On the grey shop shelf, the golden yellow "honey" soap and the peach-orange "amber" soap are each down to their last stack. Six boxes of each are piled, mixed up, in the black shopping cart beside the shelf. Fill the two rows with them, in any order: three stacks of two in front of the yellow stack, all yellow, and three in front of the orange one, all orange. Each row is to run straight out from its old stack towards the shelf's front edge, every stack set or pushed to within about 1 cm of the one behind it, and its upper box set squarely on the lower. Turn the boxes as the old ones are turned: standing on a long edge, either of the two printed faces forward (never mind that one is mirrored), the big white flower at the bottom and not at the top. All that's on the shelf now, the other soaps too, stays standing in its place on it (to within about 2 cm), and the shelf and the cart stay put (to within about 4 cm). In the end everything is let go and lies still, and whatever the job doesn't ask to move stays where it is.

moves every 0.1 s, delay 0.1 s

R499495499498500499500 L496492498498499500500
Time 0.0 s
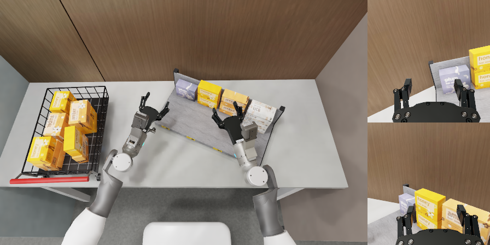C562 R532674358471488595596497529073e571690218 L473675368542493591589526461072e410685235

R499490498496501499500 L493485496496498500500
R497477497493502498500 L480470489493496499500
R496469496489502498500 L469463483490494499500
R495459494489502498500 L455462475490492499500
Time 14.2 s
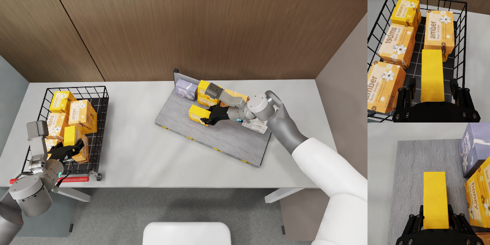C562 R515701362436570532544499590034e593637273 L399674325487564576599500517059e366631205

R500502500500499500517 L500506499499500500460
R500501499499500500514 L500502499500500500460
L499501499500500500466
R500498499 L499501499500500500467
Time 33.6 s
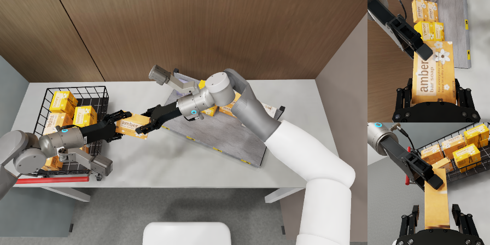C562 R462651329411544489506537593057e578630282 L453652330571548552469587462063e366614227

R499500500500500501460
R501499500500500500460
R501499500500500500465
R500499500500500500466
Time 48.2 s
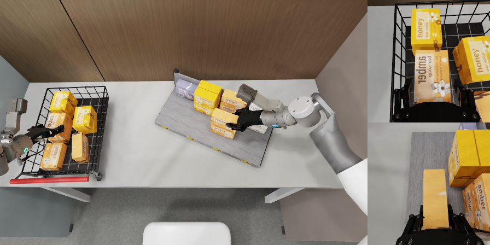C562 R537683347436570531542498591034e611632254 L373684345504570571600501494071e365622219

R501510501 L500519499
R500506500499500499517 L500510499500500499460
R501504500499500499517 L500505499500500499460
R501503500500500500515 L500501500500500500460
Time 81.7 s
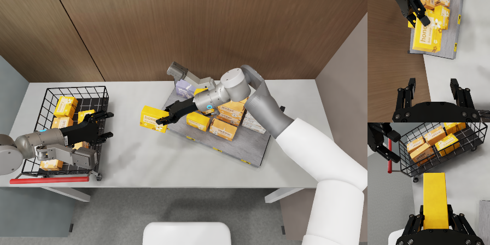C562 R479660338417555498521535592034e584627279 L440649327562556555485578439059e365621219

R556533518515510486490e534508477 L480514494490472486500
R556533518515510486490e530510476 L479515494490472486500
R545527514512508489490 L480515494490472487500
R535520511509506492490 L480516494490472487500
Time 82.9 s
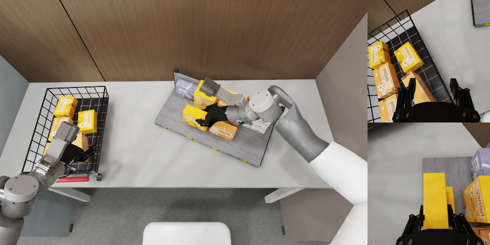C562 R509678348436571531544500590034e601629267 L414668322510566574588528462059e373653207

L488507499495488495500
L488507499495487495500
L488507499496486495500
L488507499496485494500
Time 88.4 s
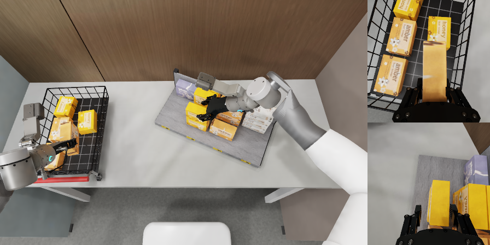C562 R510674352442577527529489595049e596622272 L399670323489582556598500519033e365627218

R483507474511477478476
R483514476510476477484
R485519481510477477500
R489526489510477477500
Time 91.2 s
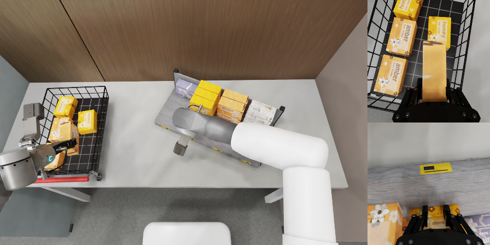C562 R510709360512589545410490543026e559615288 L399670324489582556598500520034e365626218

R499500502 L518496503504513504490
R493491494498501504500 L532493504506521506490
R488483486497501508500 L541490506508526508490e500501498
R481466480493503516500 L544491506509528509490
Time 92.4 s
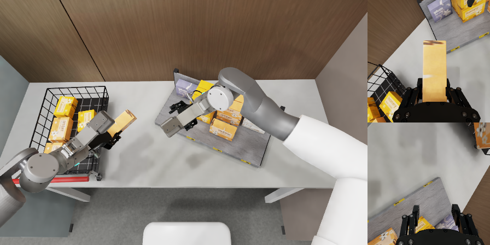C562 R488665339444581517447450568056e586612278 L444658330539561569560540431033e366613224

R476447479489505527500 L537494507508526509490
R483462485492504520500 L527495505506519507490
R489476491495503513500 L516498504503512505490
R495489495498501506500 L507499503501505502490
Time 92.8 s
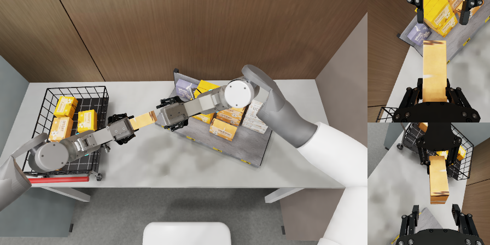C562 R480646332421560511469445578057e592617275 L458656331554560560531552421033e369599232

R498497498 L501500502e499504502
Le498507500
hold
hold
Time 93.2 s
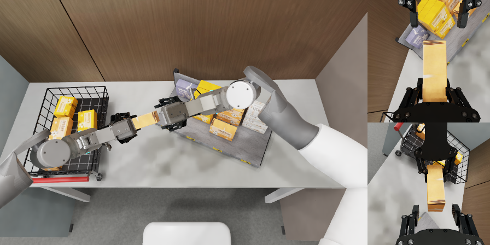C562 R479645331419558511472445579057e593618275 L459656332555560559528553420033e370599234

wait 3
R496503502
R493507504499500499500
R486514505498500499500
R482519507497499499500
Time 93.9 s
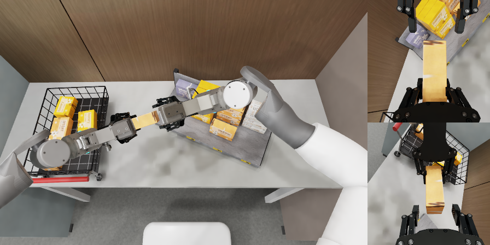C562 R476646332419558511472445579057e591618276 L459656332555560559528553420033e370599234

R480521505
R482518505 Le498508500
R487513502 Le497509500
R492508501
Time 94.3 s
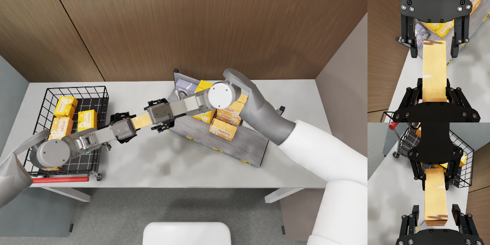C562 R469653334419559509470447580057e585620280 L458656332554560559528554420033e370600234

R498504501500501499460
R501502501500500499460
R502501500500500500460
R502500500500500500465
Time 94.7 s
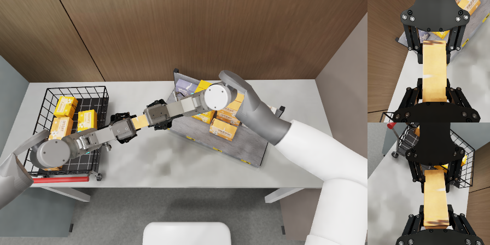C562 R468654334420559509471447580035e583621280 L459656332555560559528553420033e369601234

R502500500500500500466
R501501500499500499466
L499500500500500500526
L499499500500500500526e498507499
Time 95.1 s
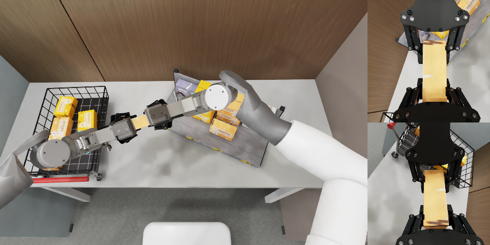C562 R468654334420559509471447580034e583621280 L459656332555560559528553420034e369602234

L499499500500500500522e498507499
L500500499500500500506
R501500500 L497497496
L495494493
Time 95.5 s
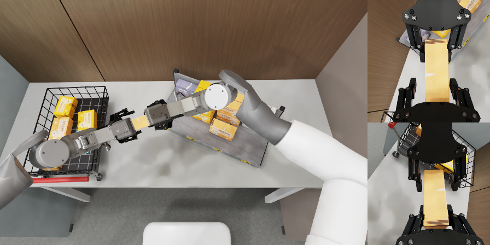C562 R468654334420559509470448580034e584621280 L458656332554560559528554420057e368604233

R513504501497504501490 L486489487499498499500
R524508502495508502490 L477486481498496498500
R542515504491514504490 L465493482496488496515
R553518503488517505490 L455503485493481494515
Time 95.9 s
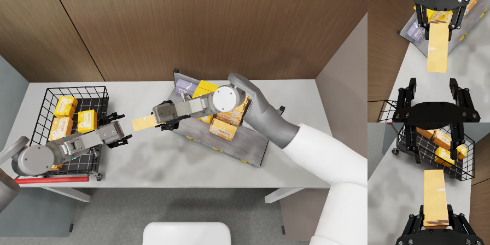C562 R475656335420558512478452585034e589623276 L450653326551561560533551420060e366614224

R563522504486519505490 L449515489489476493510
R564522503485520506490e539520460 L445521493488472492500
R565523504485520506490e535519458 L443525494488471492500
R565523504486520506490 L443527493487471492500
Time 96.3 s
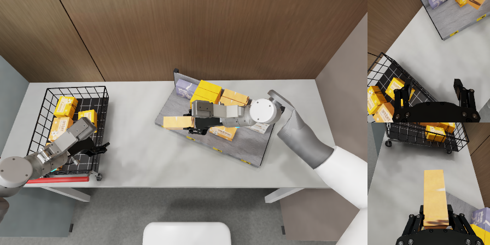C562 R500665336420555523506470595034e605629262 L428659323533568566564535431071e366632213

R565522505486521505490 L447525494488473493500
R565523504485521505490 L451523495490475494500
R554519504488517504490 L457521496490478494500
R545516504490514503490 L460519496491480494500e496483495
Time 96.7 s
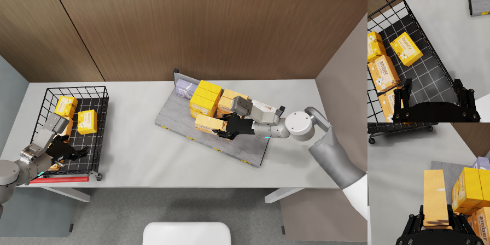C562 R525674337424555534535491593034e615631247 L407669321516576563588518456071e368641209

R527509502494508502490 L455520496490479496500
R514505502498504501490 L454523494489478496500
R503501501 L451524494489476495500
L449524495489475495500
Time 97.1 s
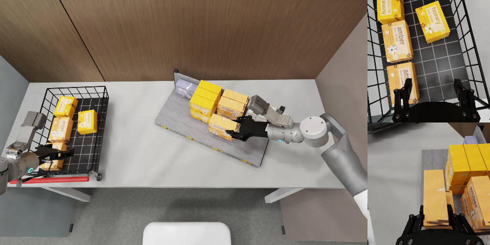C562 R535677338426556537544499590034e617631242 L389678320503584554599506484071e367635208

L456521496490479496500
L465517497492484497500
L480510498495491498500
L491505499498496499500e498490502
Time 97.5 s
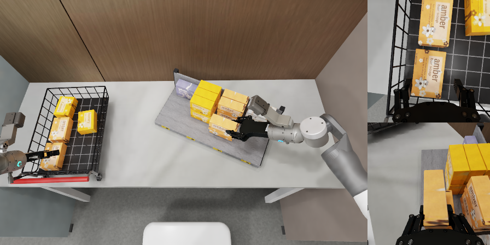C562 R535678338426556537544499590034e617631242 L373685319495590543599500511071e365630211

L499502500
hold
hold
hold
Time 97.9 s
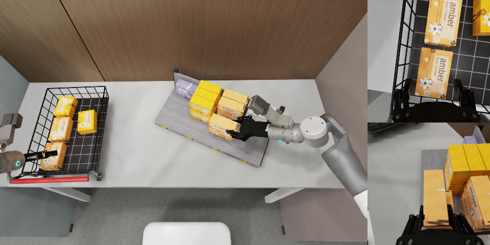C562 R535677338426555538545499590034e617631242 L372686318495591542599500513071e365628212

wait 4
R502502504 L500504502
R503504508 L500508504
R504509513499500499490 L499517505
R505512517 L499523506
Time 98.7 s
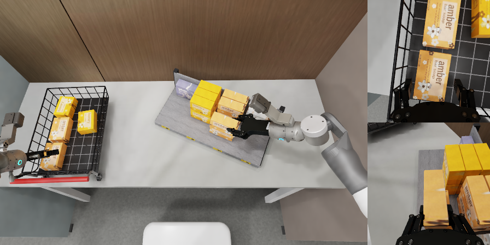C562 R536678340426555538545499589034e616631243 L373688320495590543599499513071e365627213

R505514515 L498526503
R504514511 L498525500
R501513504 L499521498
R499511500 L499518498
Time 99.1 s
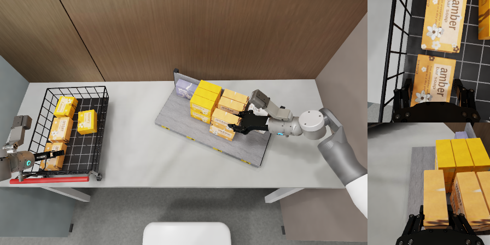C562 R538683346426556538545499589034e614633247 L372696322495590543599499513071e365625215

R499507498499500499517 L499511498499500501460
R500505499499500499517 L499505498499500501460
R499503499500499499514 L499501499499500500460
R499502499 L499501499499500500460
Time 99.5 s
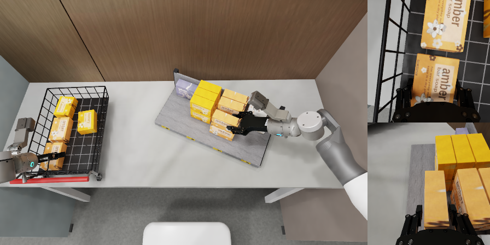C562 R538685346427556538545499589047e614634248 L372699322495590542599500513064e365624216

R499500498 L499501499499500500460
R499497498 L500501498
R500488498 L499496498
R500479499 L499491499
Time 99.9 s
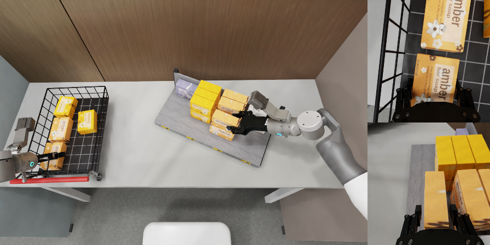C562 R538684346427557538545499589049e614633248 L372699322495591542599500513064e365624216

R499475500 L500475501
R498477499 L500462501
R499487499 L500453503
R499494499 L500452503
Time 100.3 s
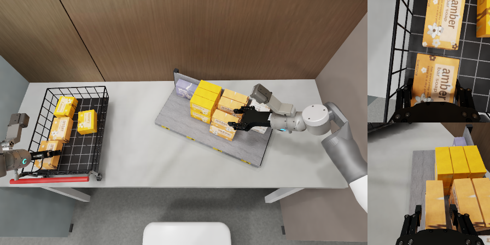C562 R538675346427557538545499589049e615631247 L372689321495591540599500513064e365625215

L499464504
L499478503
L498491501
L499496501
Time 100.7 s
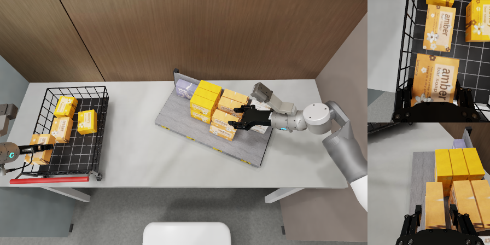C562 R538674346427557538545498589049e615631247 L372678321495591541599499513064e365625216

L499498500
hold
hold
hold
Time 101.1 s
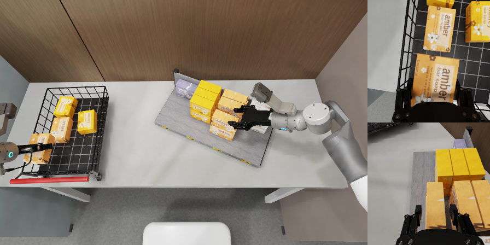C562 R538674346427557538545499589049e615631247 L372677321495591541599500513064e365624216

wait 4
R498500496502497497500
R496500493503494493500
R492500486507489486500
R488500480510484481500
R483503477511481478477
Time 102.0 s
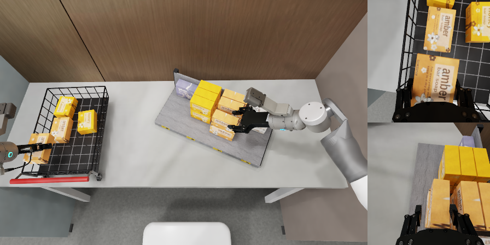C562 R537675342432565534533486593049e614629248 L372677321495591541599500513064e365625216

R483507479512480477477
R483514482512479476484
R485519486512479476500
R486524490511479476500
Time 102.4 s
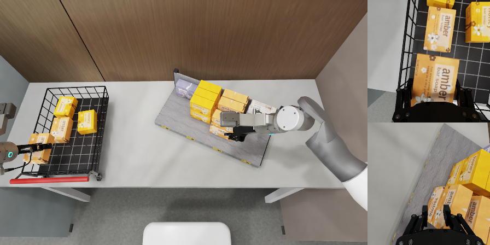C562 R531679335449581529498465594026e612625253 L372677321495591541599500513064e365625216

R489527494511479476500
R492528498511480476500
R495529501511480476500
R496529502511479476500e481499521
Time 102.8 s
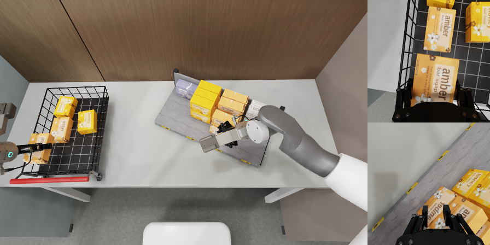C562 R528690334472590532458458581026e606622262 L372677321495591541599500513064e365625216

R497530503511479476500e480499520
R497530503511480477500
R499530504511480476500
R502525507508484480500
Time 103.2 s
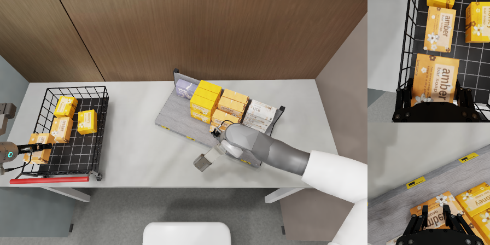C562 R528701337493590542425467557026e599621270 L372677321495591541599500513064e365625216

R504522508506487485500
R507514512504493492500
R505509511501497497500
R505503512
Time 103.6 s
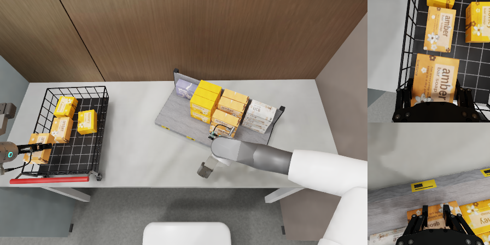C562 R530708340502587549412478543026e593621274 L372677321495591541599500513064e365625216

R504502510
R504501509
R503501508e497496502
R503501508e497496502
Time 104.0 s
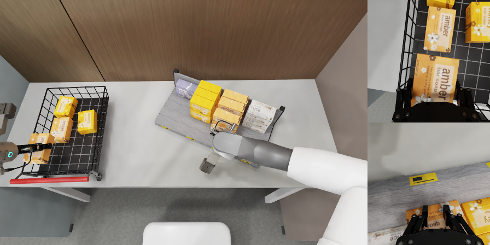C562 R531708344502587549412479542026e593621275 L372677321495591541599500513064e365625216

R504500509
R504500509
R503500509 Le500495499
R503500508 Le500495499
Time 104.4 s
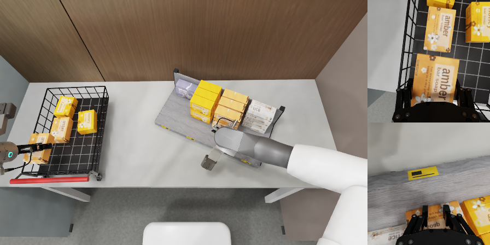C562 R533708347503587549412479542026e592620275 L372677321495591542599500513064e365624216

R503500508 L500502500
R501500506 L504501500500501500490
R500499503 L507499501500502499490
R494493495500499502500 L523495502501506495490
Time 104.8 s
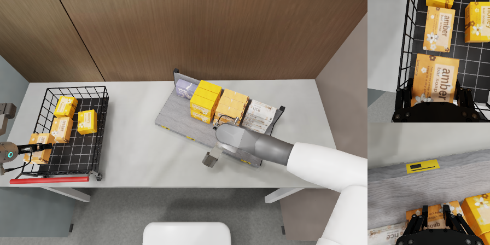C562 R534708349503587549412479542026e592620275 L373677321495591542599499512064e365623215

R488488489499498503500 L538491502501510491490
R476472483496496508500 L553486503501514488490
R468460480495494512500 L560483504501516487490
R462448482495492516500 L564483504502517487490
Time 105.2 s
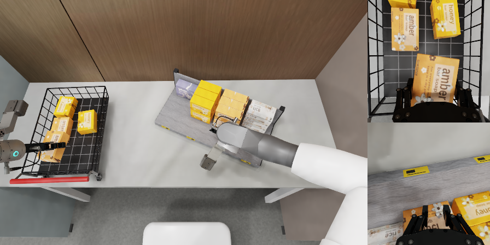C562 R528702344494589545412474540026e594618273 L390672322515590542599485497064e365622217

R460446480493491518500 L564485502501517486490
R460442482493491518531 L565485502501517486490
R459442483494491518531 L565484503501517486490
R460443483494491518522 L566485503501518486490
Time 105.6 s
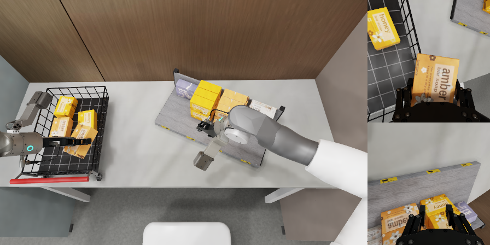C562 R512681335467589533416457533043e598614270 L417665322543582537590465473064e365618223

R461444483493491518506e500500500 L566485503500517486490
R461443483493491518500e497502503 L566486502500517486490
R460444482493491519500 L566486502501517485490
R462446483494491518500 L563487503501517486490e514475536
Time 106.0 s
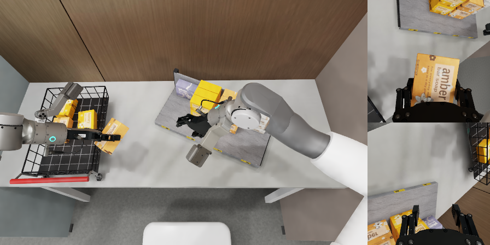C562 R495658327442579518426439528057e598613270 L444657322567570524571448452064e367611234

R464449484494492517500 L560487503500516487490e518475539
R472461488495494512500 L543491502500512492490
R480473492497496508500 L530495502500508494490
R490487496498498504500 L514499502500503497490
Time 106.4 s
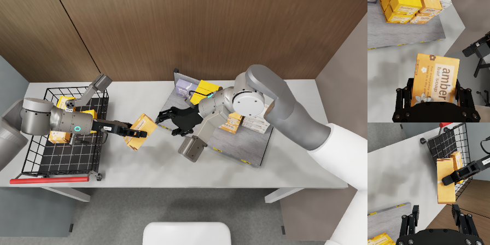C562 R483641321426567505436427526057e595612273 L465651322581557510550439439064e373604246

R497495499 L504501501
hold
hold
hold
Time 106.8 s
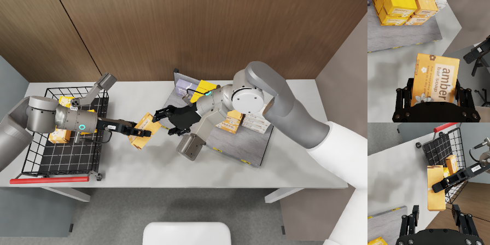C562 R481639321424565504438426526057e593612273 L468651323582556508549438438064e374604249

R495502502
R492506504499499500500
R485513506497498499500
R480519509495498499500
R479521506496498499500
